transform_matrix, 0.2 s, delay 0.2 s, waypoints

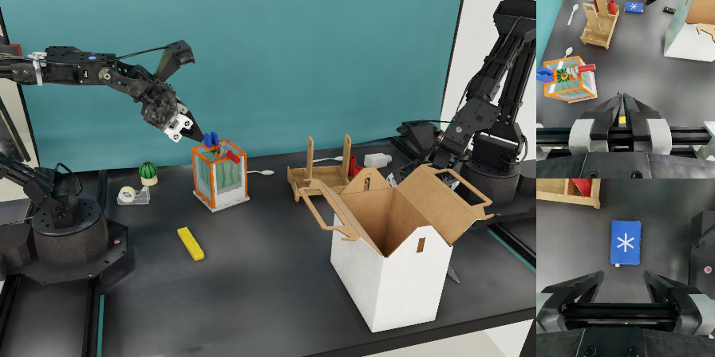R -8 -263 60, 49 2 -87, 3 -100 -1, 58. L 22 204 253, 11 -70 -71, -99 -15 0, 0. Camera -811 277 627, 84 -21 -49, -24 -97 0
right matrix: 0.872 0.027 0.488 -0.008 0.018 -1.000 0.022 -0.263 0.489 -0.010 -0.872 0.060; gripper: 0.058
left matrix: 0.108 -0.988 0.108 0.022 -0.698 -0.153 -0.700 0.204 0.708 0.001 -0.706 0.253; gripper: 0.000

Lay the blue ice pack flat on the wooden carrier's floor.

right matrix: 0.863 0.005 0.505 -0.003 0.017 -1.000 -0.018 -0.268 0.505 0.023 -0.863 0.053; gripper: 0.060
left matrix: 0.109 -0.988 0.107 0.021 -0.699 -0.153 -0.699 0.204 0.707 0.001 -0.707 0.253
